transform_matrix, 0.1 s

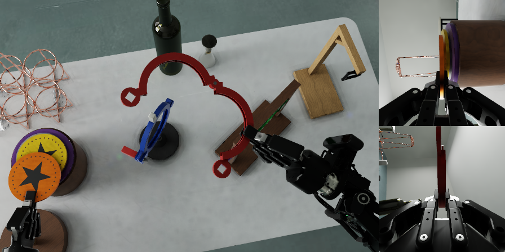R 379 -104 339, 58 76 30, -19 -23 95, 13. L 352 378 139, 98 -17 -11, -10 2 -99, 7. Camera 202 34 1011, 29 -4 -96, -14 -99 0
right matrix: -0.793 -0.188 0.580 0.379 0.610 -0.234 0.757 -0.104 -0.006 0.954 0.300 0.339; gripper: 0.013
left matrix: -0.171 -0.103 0.980 0.352 -0.985 0.021 -0.170 0.378 -0.003 -0.994 -0.105 0.139; gripper: 0.007

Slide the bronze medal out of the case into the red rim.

right matrix: -0.792 -0.188 0.580 0.379 0.610 -0.235 0.757 -0.104 -0.006 0.954 0.301 0.339; gripper: 0.000
left matrix: -0.171 -0.101 0.980 0.352 -0.985 0.022 -0.170 0.379 -0.004 -0.995 -0.103 0.139; gripper: 0.000
